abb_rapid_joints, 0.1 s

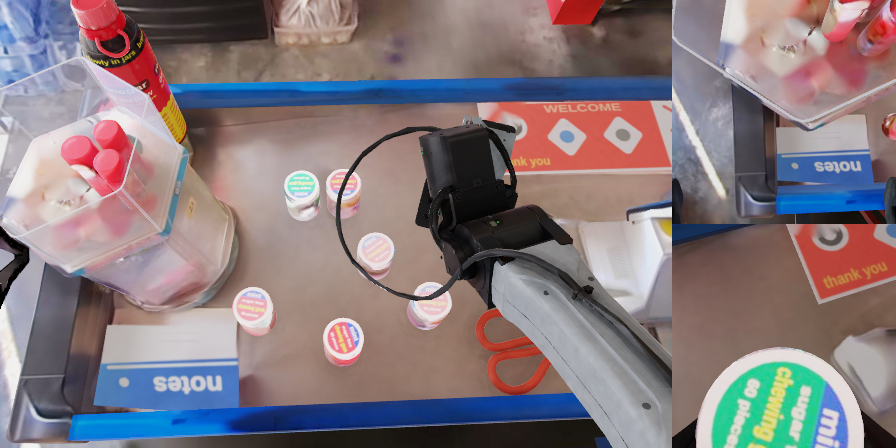R joints 17 95 65 -24 23 25, 421 -196 135, 63 -22 -74, -30 -95 3, 51. L joints 12 77 99 -85 5 11, 272 291 316, 47 0 -88, -1 -100 -1, 98. Camera 118 -27 711, 41 -1 -91, -1 -100 0
T_ROB_R: MoveAbsJ [16.5,94.6,65.3,-24.5,22.9,25.3], vmax, fine, tool0;
T_ROB_R: g_MoveTo 50.8;
T_ROB_L: MoveAbsJ [11.7,76.7,99.2,-84.8,5.2,11.3], vmax, fine, tool0;
T_ROB_L: g_MoveTo 98.2;

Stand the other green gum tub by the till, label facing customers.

T_ROB_R: MoveAbsJ [9.3,105.4,76.5,-31.6,38.2,47.1], vmax, fine, tool0;
T_ROB_R: g_MoveTo 44.8;
